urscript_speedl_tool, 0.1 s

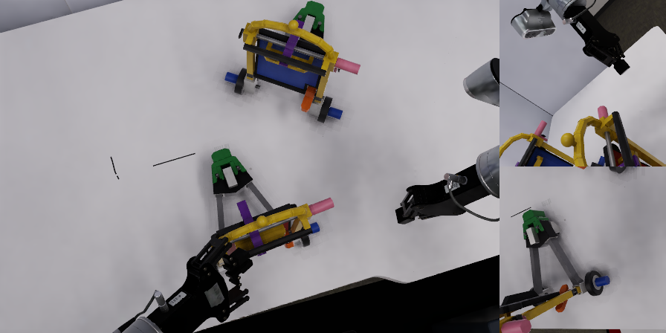R 200 793 147, -54 82 -18, 84 55 0, 0. L -12 764 85, 67 36 65, 26 71 -65, 9. Camera 978, 0 97 26, 100 0 0

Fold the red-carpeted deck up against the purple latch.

speedl(in_tool([0.000, 0.000, 0.000, 0.00, 0.00, 0.00]), a=5) # right
rq_move(255) # right
speedl(in_tool([-0.069, -0.080, 0.032, -0.13, 0.17, 0.15]), a=5) # left
rq_move(255) # left
